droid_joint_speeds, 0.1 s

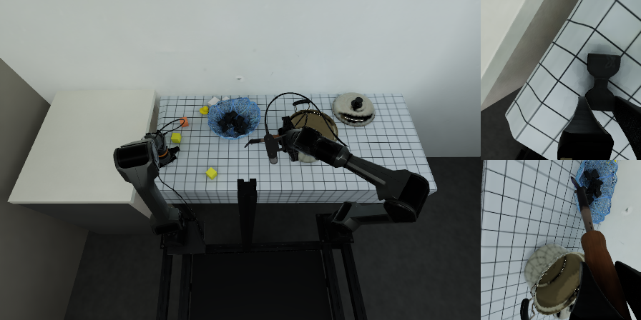R joints 51 75 -62 -27 53 -41, 257 -98 276, 57 16 -81, 78 21 59, 30. L joints 10 105 -47 13 27 -34, 307 376 28, 17 11 -98, 55 -84 0, 33. Camera -197 43 1008, 46 1 -89, -3 -100 -2

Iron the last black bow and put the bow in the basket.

[0.00, 0.00, 0.00, 0.00, 0.00, 0.00, 1.00, -0.04, -0.15, -0.10, -0.28, 0.26, 0.49, 1.00]
